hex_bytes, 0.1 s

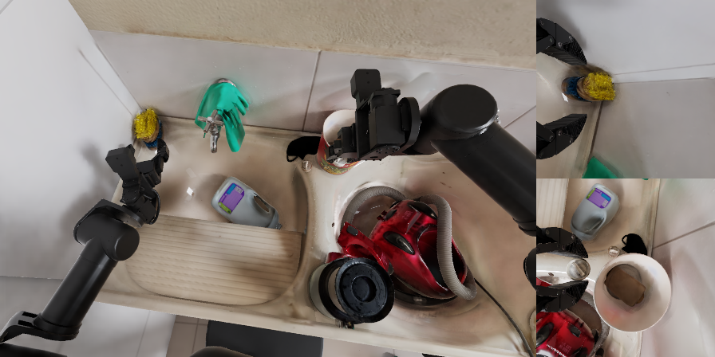R 186 560 314, 0 96 27, 100 0 0, 36. L -376 658 412, -25 30 92, 97 0 26, 78. Camera 757, 0 91 41, 100 0 0

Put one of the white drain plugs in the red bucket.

8EA85A8A57DC7F88E4CF2800800800800800800412
